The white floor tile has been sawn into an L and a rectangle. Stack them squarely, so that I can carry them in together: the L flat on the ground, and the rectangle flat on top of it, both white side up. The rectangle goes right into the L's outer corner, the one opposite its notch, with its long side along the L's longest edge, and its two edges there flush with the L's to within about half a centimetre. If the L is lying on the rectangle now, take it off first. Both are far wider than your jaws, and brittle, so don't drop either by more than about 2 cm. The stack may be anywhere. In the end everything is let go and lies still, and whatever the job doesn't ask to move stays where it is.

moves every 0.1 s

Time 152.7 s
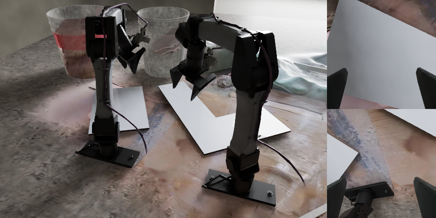C535 R519615444497598520569517430087 L464620505537591516556491418087

R464514505497509507500 L503506518504511496500
R456518506497509508500 L503510521503513496500
R466513504497507507500 L502508516502510496500
R467513503497508507500 L502508516502510496500
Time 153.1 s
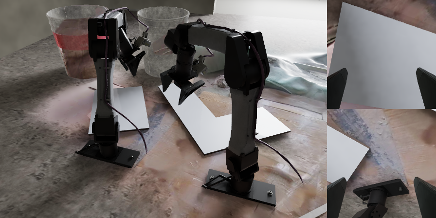C535 R509621445493598518563518424087 L464625509539591511548490413087

R464514505497509508500 L502507517503511496500
R456519505496509508500 L502511520503512495500
R468515502496507506500 L502509515502509495500
R467514503496507507500 L502510515502510495500
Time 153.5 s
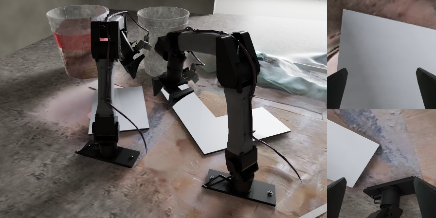C535 R500627446490598514557518420087 L464630512541591506540489409087

R464512506497508508500 L502510516503511496500
R457518506496509509500 L502514519503512495500
R466512504497507507500 L502511514503509496500
R466511505498507508500 L502512514503509495500
